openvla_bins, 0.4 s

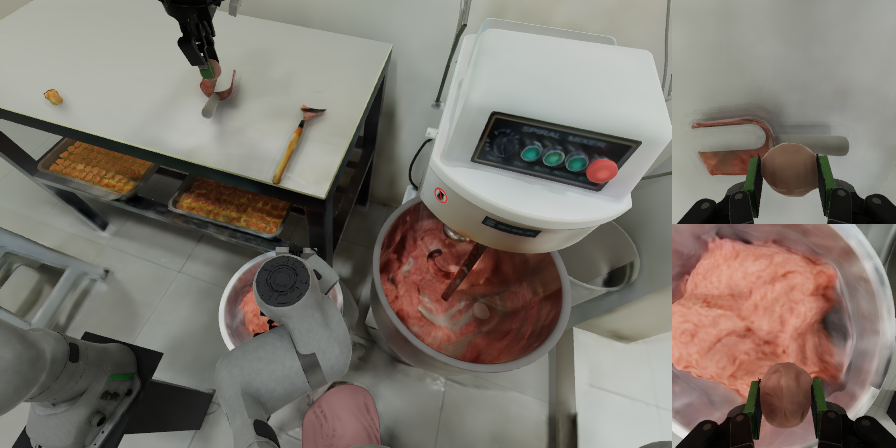R -85 199 720, -5 37 93, 100 0 6, 42. L -272 -343 700, 5 51 86, -2 86 -51, 48. Camera 1353, 0 -52 -85

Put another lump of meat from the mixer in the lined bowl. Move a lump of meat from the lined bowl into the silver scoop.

127 139 145 128 125 124 121 121 111 145 127 126 125 140
